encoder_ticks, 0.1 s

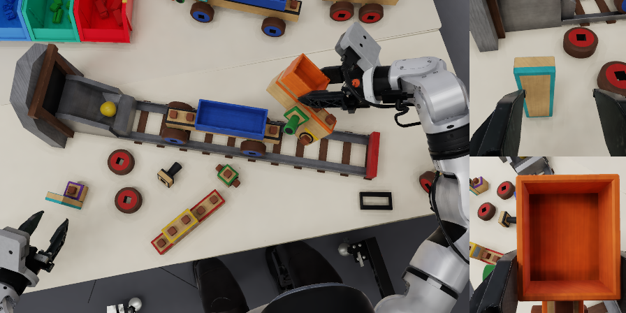R joints -92 -61 53 34 67 61 57, 369 -101 221, 30 78 -55, 73 -56 -40, 52. L joints 19 81 15 28 -66 -2 -61, 249 366 107, 79 -41 -46, -46 -89 0, 43. Camera 138 62 822, 23 -4 -97, -17 -98 0
1003,1351,2646,2437,2814,2745,2701,52,2263,2971,2214,2368,1297,2021,1350,43

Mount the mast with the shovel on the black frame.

1003,1351,2646,2437,2814,2745,2701,11,2205,2970,2167,2443,1323,2018,1314,44
